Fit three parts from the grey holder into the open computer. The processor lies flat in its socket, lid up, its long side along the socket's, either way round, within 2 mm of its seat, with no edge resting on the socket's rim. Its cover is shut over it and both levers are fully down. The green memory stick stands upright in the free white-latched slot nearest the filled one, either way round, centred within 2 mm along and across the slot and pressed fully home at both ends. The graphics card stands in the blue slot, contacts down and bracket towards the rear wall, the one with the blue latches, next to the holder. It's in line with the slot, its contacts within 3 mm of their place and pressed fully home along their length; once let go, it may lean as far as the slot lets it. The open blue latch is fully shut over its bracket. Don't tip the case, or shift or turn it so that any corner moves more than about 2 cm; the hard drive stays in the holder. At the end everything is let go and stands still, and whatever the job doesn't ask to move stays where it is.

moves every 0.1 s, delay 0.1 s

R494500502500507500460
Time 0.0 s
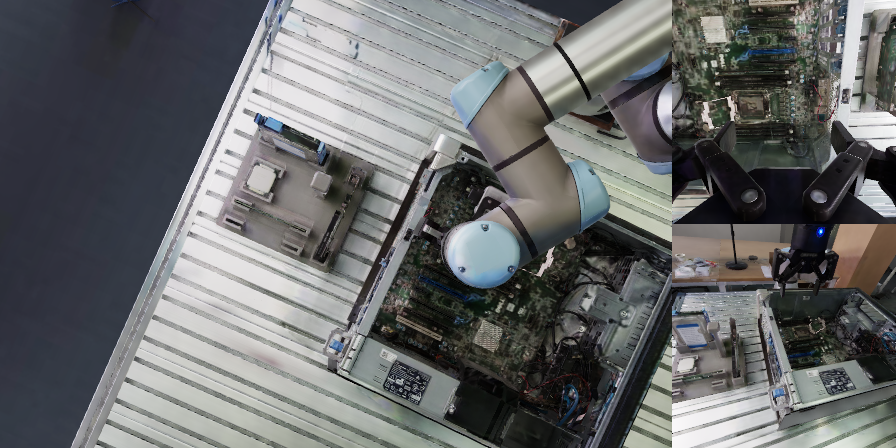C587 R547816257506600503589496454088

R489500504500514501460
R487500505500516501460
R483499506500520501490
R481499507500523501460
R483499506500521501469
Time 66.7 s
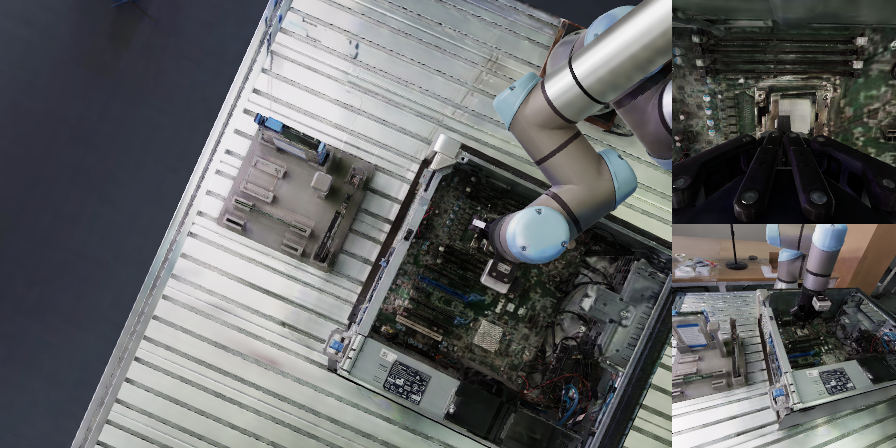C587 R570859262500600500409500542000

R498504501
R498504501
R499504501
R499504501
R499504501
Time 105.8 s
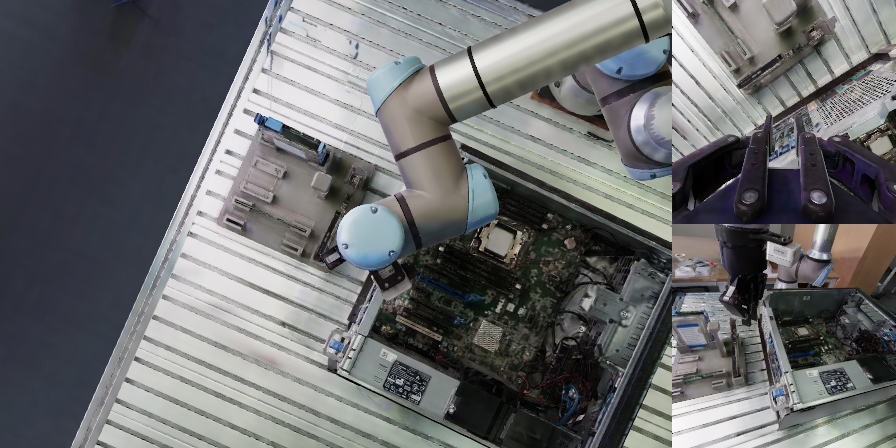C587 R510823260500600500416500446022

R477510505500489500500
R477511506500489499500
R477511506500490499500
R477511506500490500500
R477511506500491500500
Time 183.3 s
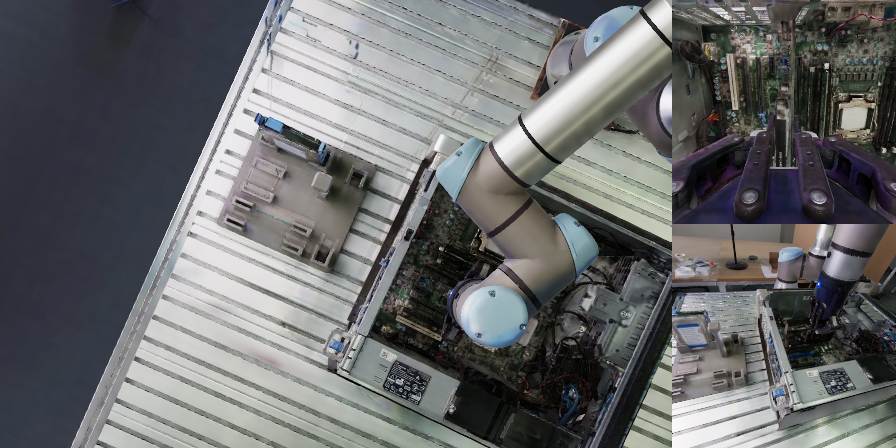C587 R551838238501600502456502410016

R500515500
R500514500
R500513500
R500511500
R499510500
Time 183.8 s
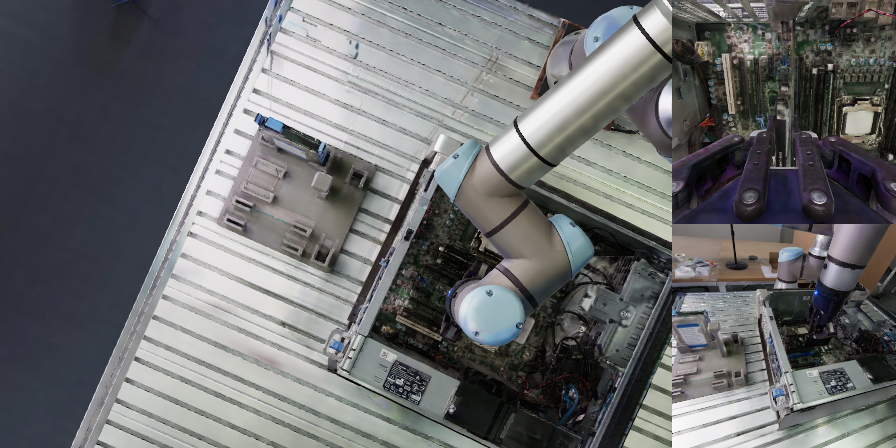C587 R551843238501600502456502410016

R499508500
R499508500
R499507500
R499507500
R499506501
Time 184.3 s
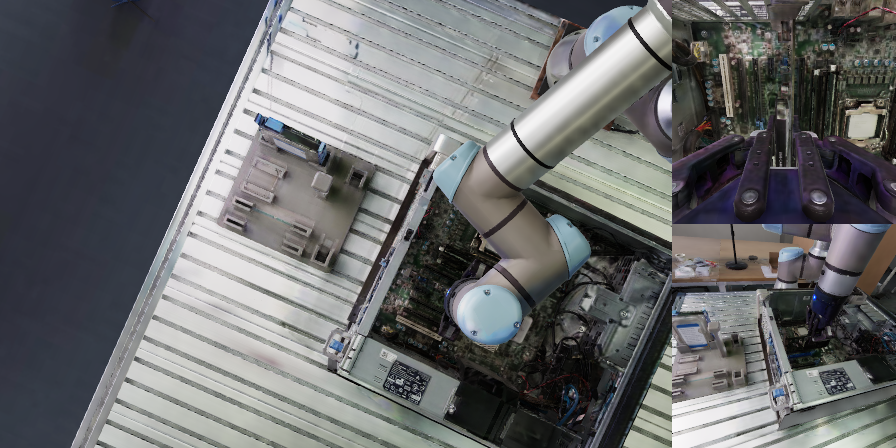C587 R550845238501600502456502410016

R499505501
R499505501
R499504500
R499504500
R499504500
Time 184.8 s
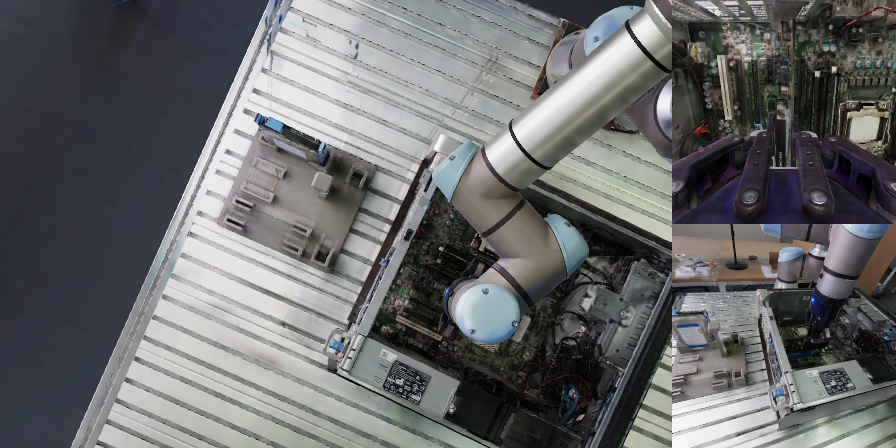C587 R550846238501600502456502410016

R499504500
R499504500
R499504500
R499504500
R499504501
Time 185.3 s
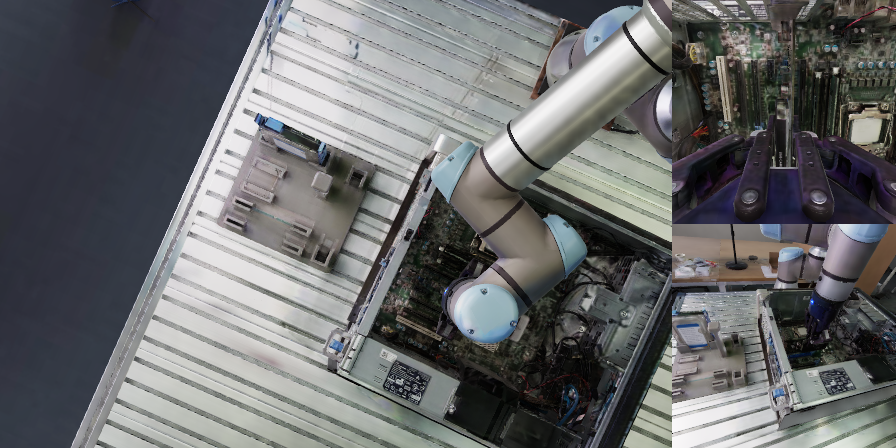C587 R550848238501600502456502410016

R499504501
R499503501
R499502500
hold
hold
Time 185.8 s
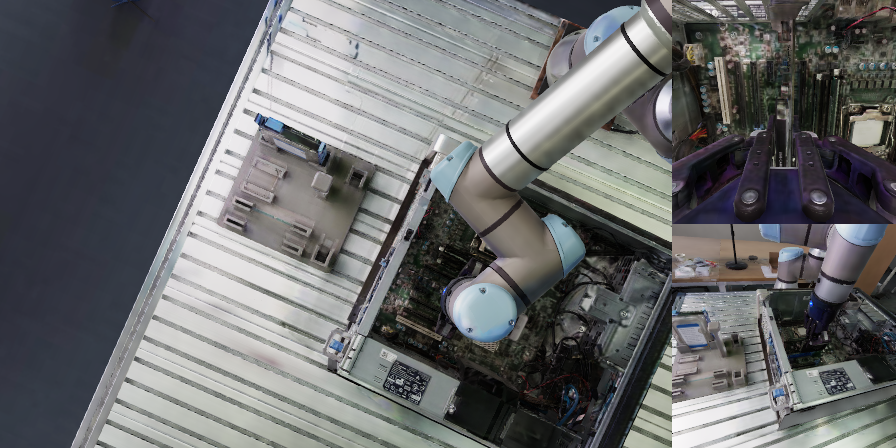C587 R549849238501600502456502410016

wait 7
R499500501
R499501501
R498501502
R498502502
R497502502
R497503502
R497503502
R497503502
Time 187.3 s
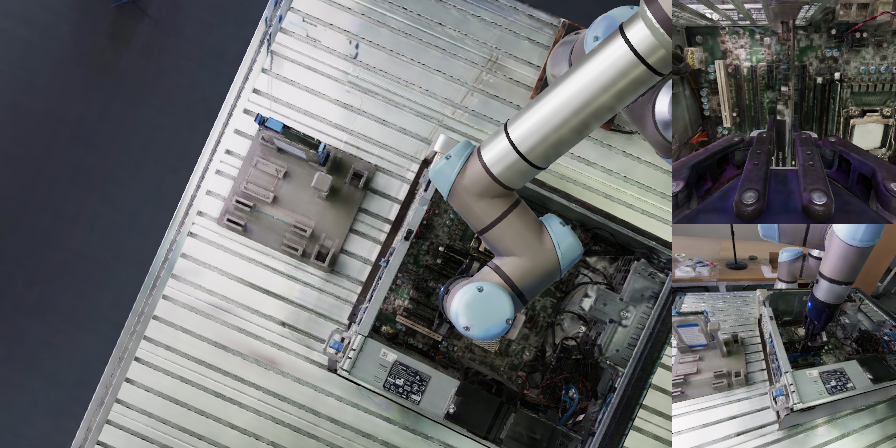C587 R549849238501600502456502410016

R497502502
R498502502
R498502502
R498503502
R498502502
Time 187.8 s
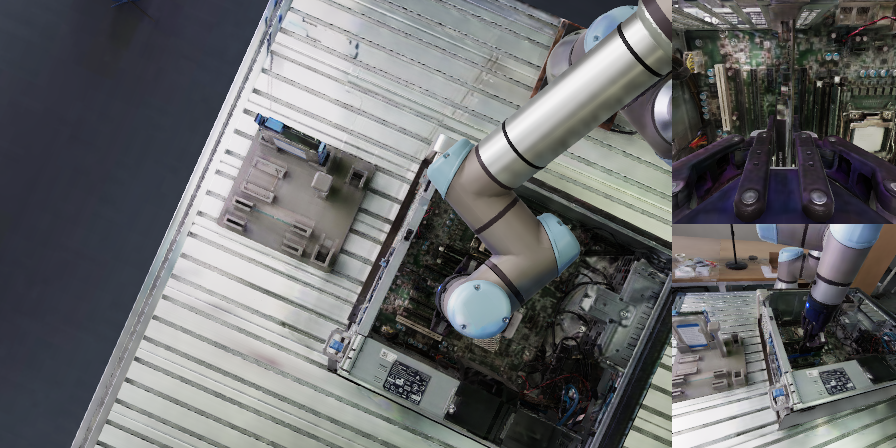C587 R548850239501600502456502410016

R499502501
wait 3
R500502501
R499502501
R499503501
R499503500
R500502500
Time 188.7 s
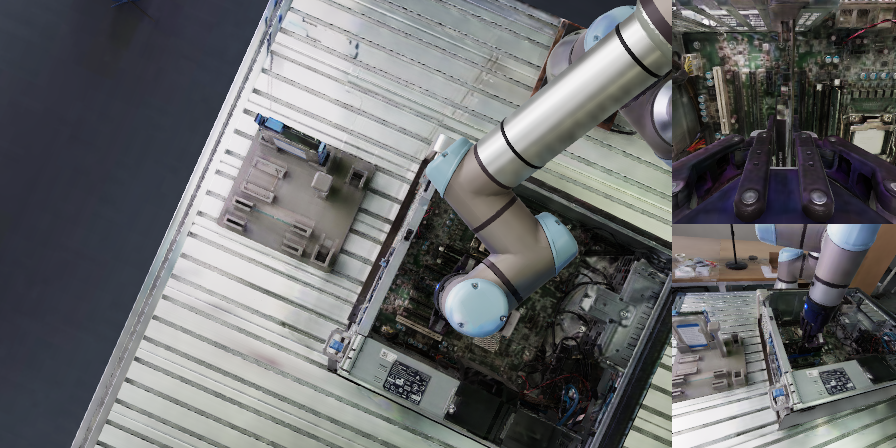C587 R547851239501600502456502410016

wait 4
R500501500
R500502500
R499503499
R499502499
R500502500
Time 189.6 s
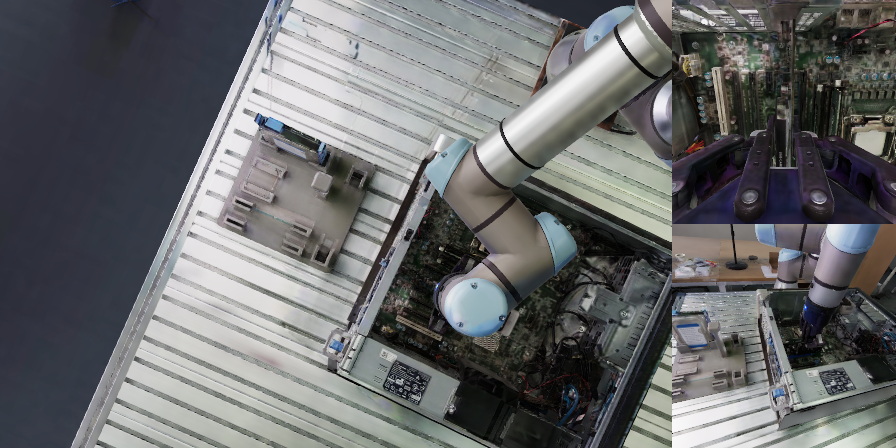C587 R547852239501600502456502410016

hold
hold
hold
hold
hold
R500500500
R500501500
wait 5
R500501500
R500501500
R500501500
hold
hold
hold
R500501500
R500502500
hold
hold
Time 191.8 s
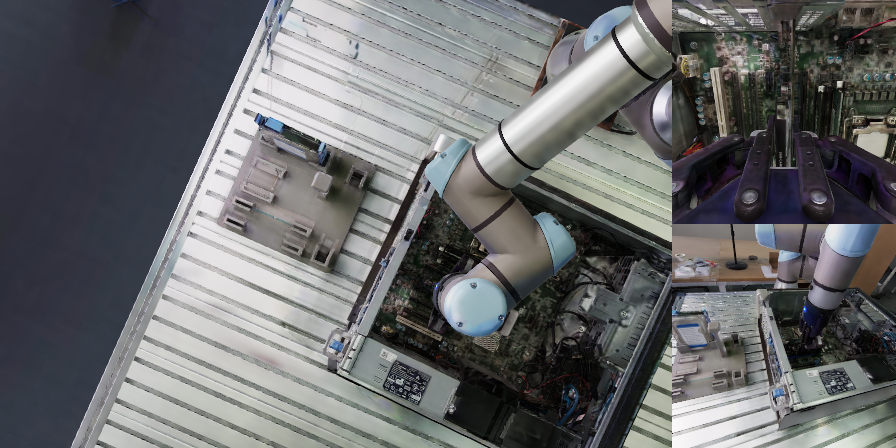C587 R547853239501600502456502410016

hold
hold
hold
R500501500
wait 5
R500501500
R500502500
hold
hold
hold
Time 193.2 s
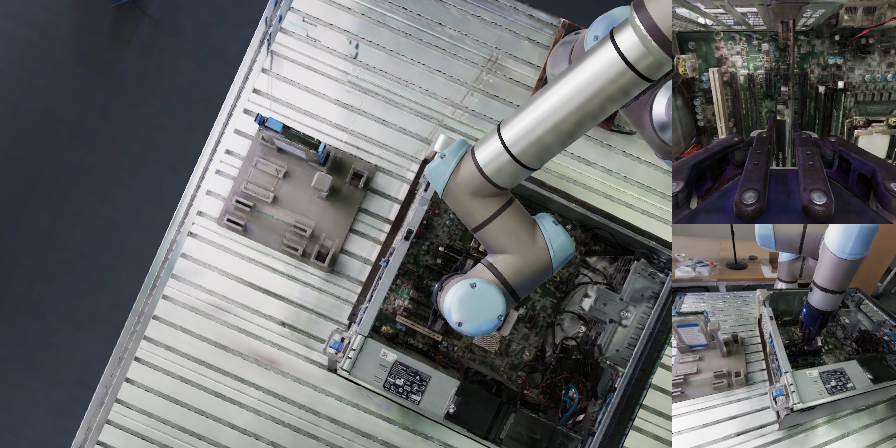C587 R547854239501600502456502410016

hold
hold
hold
R500501500
hold
hold
hold
hold
R500501500
R500502500
R500502500
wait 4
R501502501
R501502501
hold
hold
R501501501
R501501501
R501501501
R501501501
R501502501
R501502501
R501502501
R501502501
R501502501
R501502501
R501502501
R501502501
R501502501
R501502501
R501502501
R501502501
R501502501
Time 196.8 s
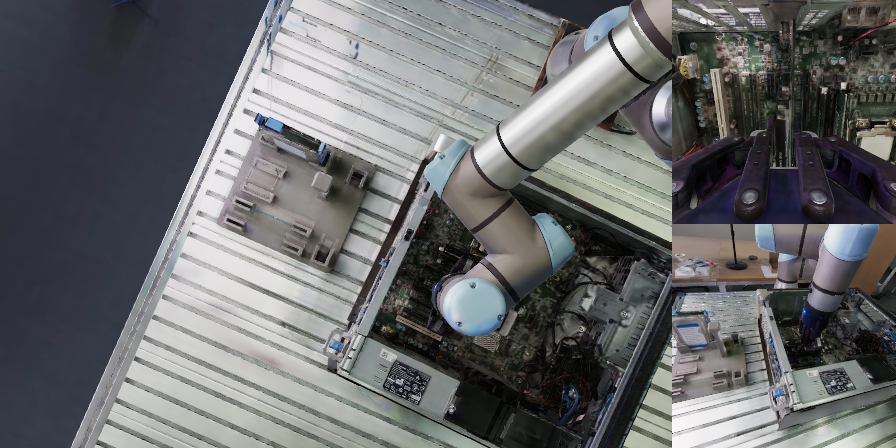C587 R547854239500600501456501410016

R501502501
R501502501
R501502501
R501502501
R501502501
R501502501
R501502501
R501502502
R501502502
R501502501
R501502501
R501502501
R501502501
R501502501
R501502501
R501502502
R501502502
R501502502
R501502501
R501502501
R501502501
R501502502
R501502502
R501502502
R501502502
R501502501
R501502501
R501502501
R501502502
R501502502
R501502502
R501502502
R501502501
R501503501
R501503501
R501503502
R501502502
R501502502
R502502502
R502502502
R501502502
R501502502
R501502501
R501502502
R501502502
R501502502
R501502502
R501501501
R501500501
R501500501
R502500502
R502500502
R501500501
R501500501
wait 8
R501500501500500500514
R501500501500500500510
R501500501500500500510
R501500501500500500510
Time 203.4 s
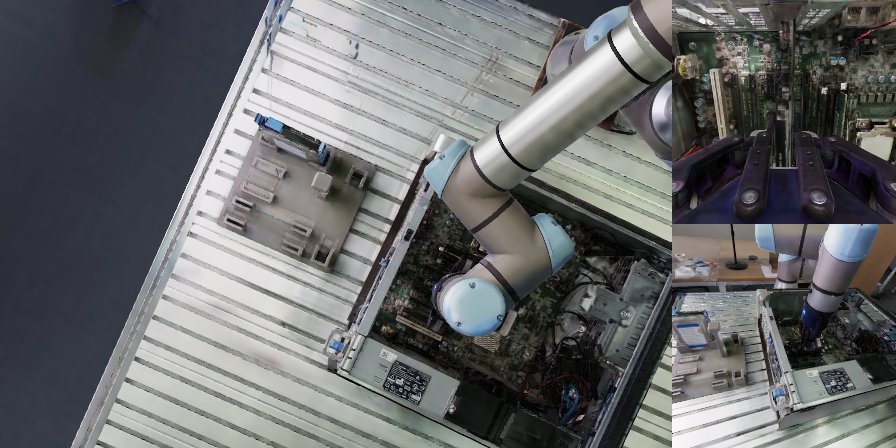C587 R547854239500600501456501410018

R501500501500500500508
hold
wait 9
R500495500
R500490500
R500485500
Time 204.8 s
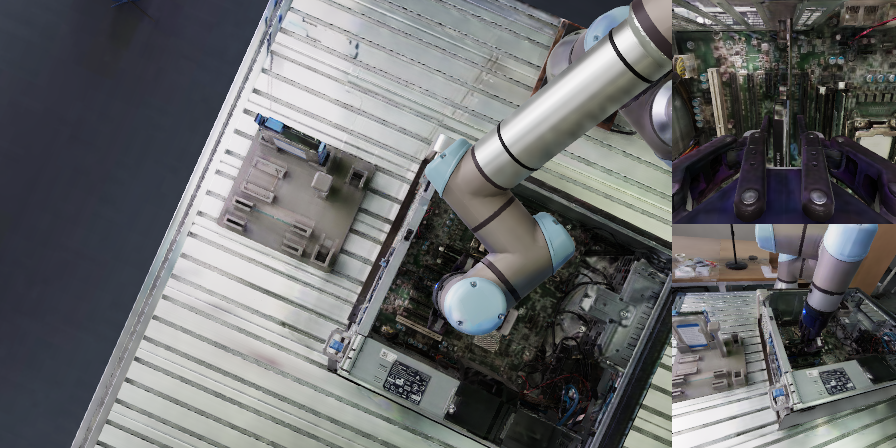C587 R547854240500600502456502410026

R499481499
R499480499
R499479499
R500484499
R500488500
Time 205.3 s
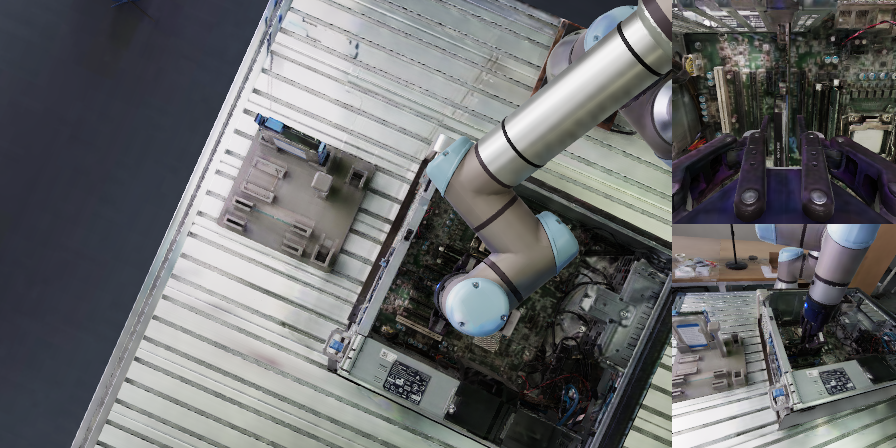C587 R547849239500600502456502410026

R500493500
R500496500
R500498499
hold
hold
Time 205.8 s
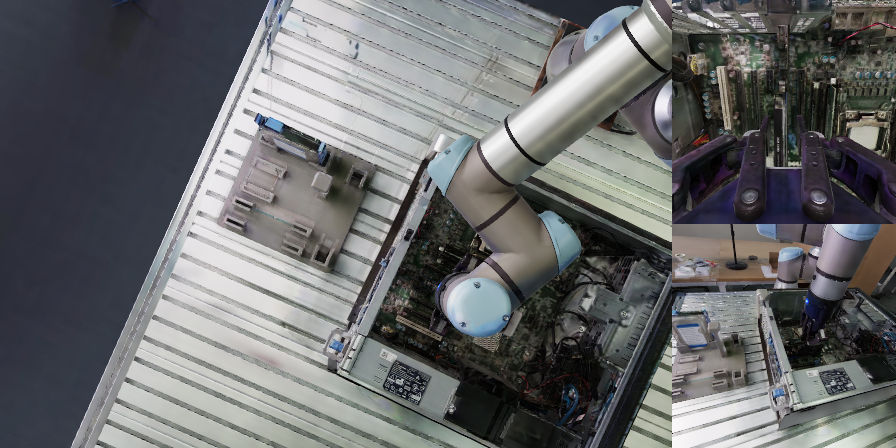C587 R547847239500600501456502410026

hold
R498494501500500500474
R496489502500499500474
R494484503500499500474
R492480504
R491479504500500500485
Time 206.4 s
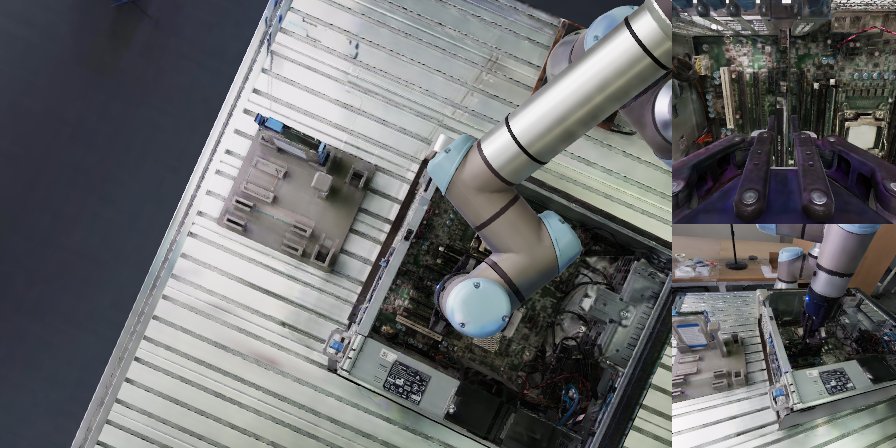C587 R546844240500600501457502410000

R491478504
R491477504
R491477504
R493482503
R492482504
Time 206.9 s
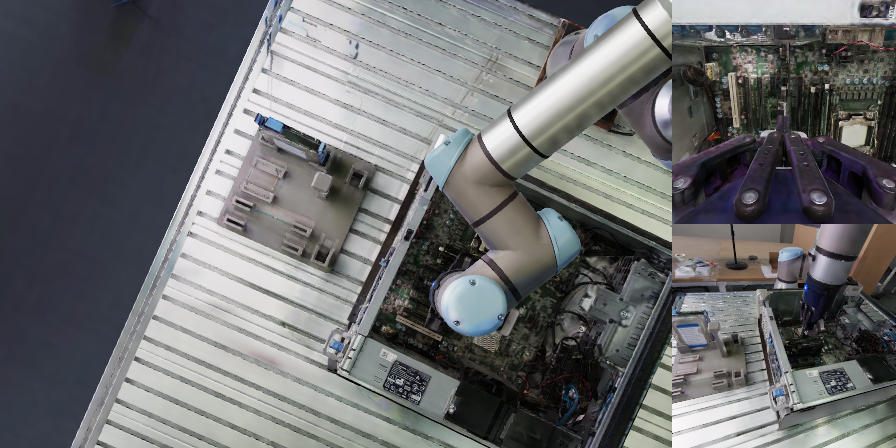C587 R544837241500600501457501410000

R491482504499500500500
R490481505
R489480505
R489479505
R489479505
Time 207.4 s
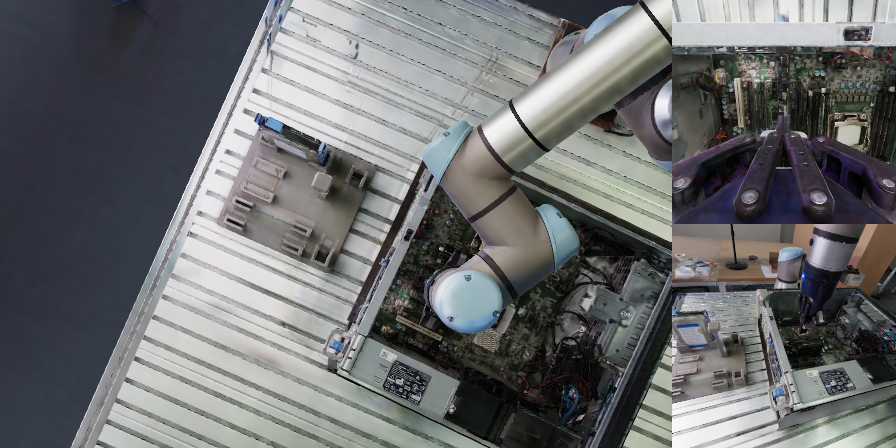C587 R541832242500600501457501410000

R489479505
R489479505
R491484504
R489486505498500499500
R486488506498500497500
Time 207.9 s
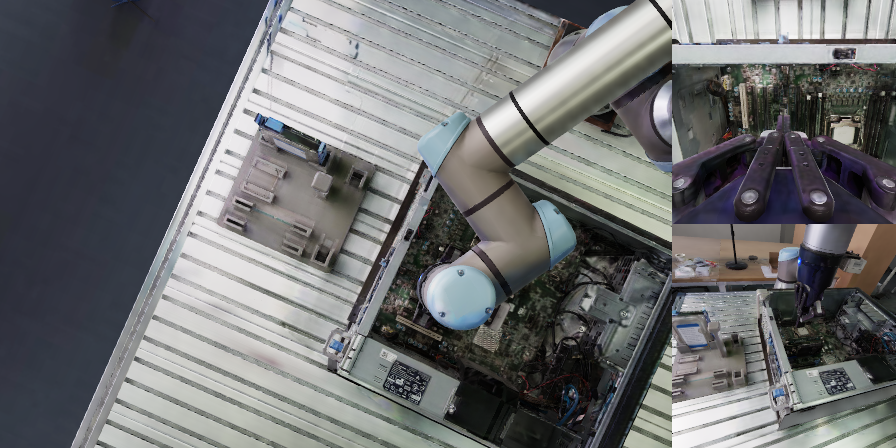C587 R538826243500600501457501410000

R484489508497500495500
R482489509496499494500
R481490509496499493500
R480491509496500493500
R484493507497500494500
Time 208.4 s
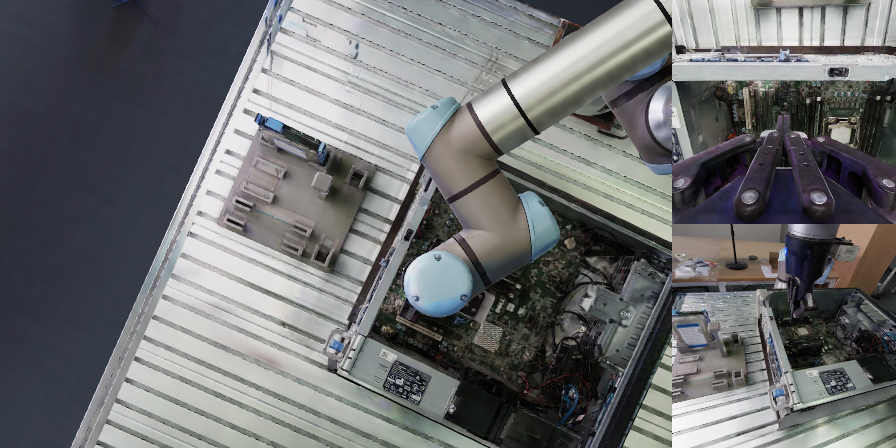C587 R532822246506600497457500410000

R484496508497500493500
R483498508497500493500
R481500509496500492500
R480501510496500491500
R479501511495500490500
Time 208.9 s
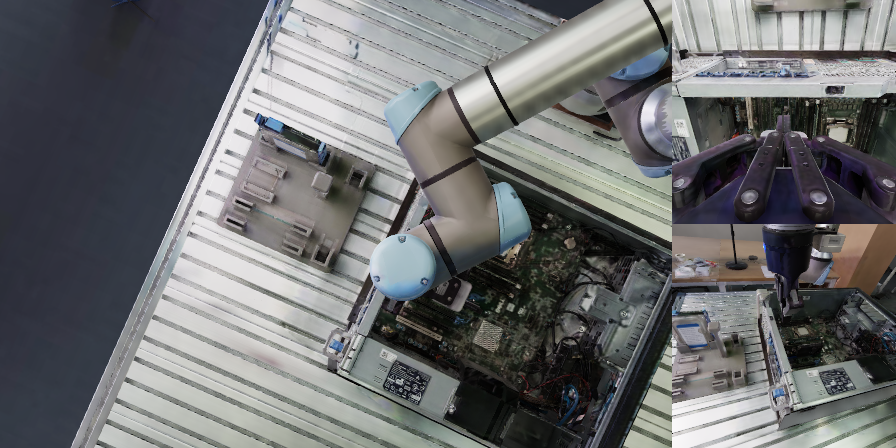C587 R528821248513599493457500410000

R478501511495500490500
R481501509496500491500
R482505509496500492500
R482508509496500492500
R482510509496500491500
